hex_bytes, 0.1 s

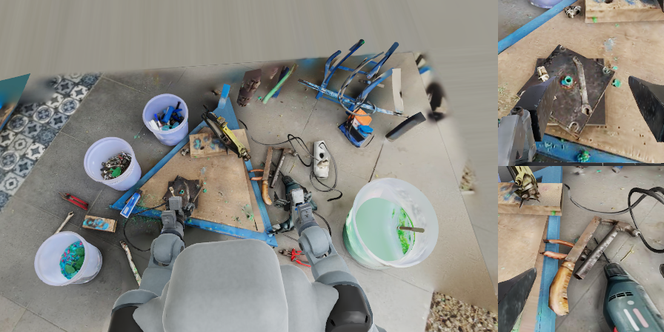R 129 1250 406, -21 58 79, 97 1 25, 101. L -283 1274 378, -2 65 76, 100 -2 5, 61. Camera 1443, -2 93 37, 100 2 0

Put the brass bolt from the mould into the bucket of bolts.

8008008008008008000007DF77F8C08CD7627619C3
